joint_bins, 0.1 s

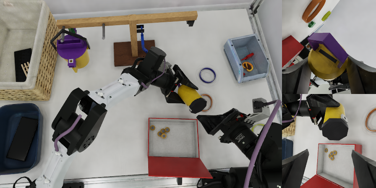R joints -2 19 22 -30 -23 37, 195 -225 163, 84 34 -43, -3 -75 -66, 80. L joints -43 140 101 -4 52 -92, 307 -186 96, -20 -89 -42, 54 -46 71, 58. Camera 68 -4 811, 33 -1 -94, -7 -100 -1

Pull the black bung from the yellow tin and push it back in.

129 128 128 128 128 128 255 128 128 128 128 128 128 52
